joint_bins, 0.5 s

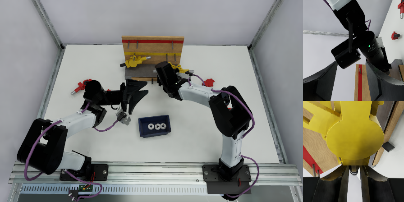R joints 38 111 73 0 32 112, 462 -22 125, 85 0 -52, -52 -1 -85, 17. L joints -21 78 30 57 67 78, 271 45 255, 2 -100 6, -6 -6 -100, 54. Camera -174 16 938, 50 0 -87, 1 -100 0

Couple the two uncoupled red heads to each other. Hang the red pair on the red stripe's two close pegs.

128 128 129 126 127 127 0 128 128 128 128 128 128 152
